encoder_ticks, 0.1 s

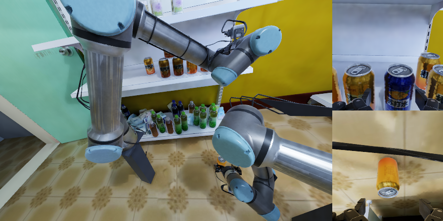R joints 161 0 115 -230 -128 53, 177 -78 170, 69 11 -71, -16 99 0, 88. L joints -145 -116 -99 -18 156 -230, 461 10 810, 89 31 -32, 33 -94 0, 74. Camera -261 41 997, 70 37 -61, 34 -92 -17
3876,2044,3351,-565,589,2647,88,396,732,925,1838,3822,-570,74

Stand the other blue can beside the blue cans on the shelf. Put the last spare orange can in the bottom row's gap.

3878,2053,3346,-567,588,2648,87,394,725,937,1828,3824,-574,74
